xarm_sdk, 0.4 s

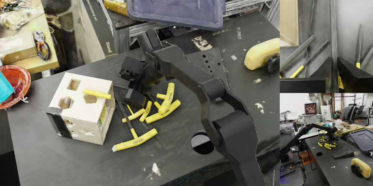R 580 68 34, 37 38 -85, 73 -69 1, 7. Camera 95 264 783, 51 -24 -83, -42 -91 0
arm.set_servo_cartesian([580.4, 68.3, 34.2, 179.2, -31.9, 47.0])
arm.set_gripper_position(74)

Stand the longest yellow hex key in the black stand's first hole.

arm.set_servo_cartesian([580.9, 33.6, 84.2, 164.1, -28.0, 65.1])
arm.set_gripper_position(0)
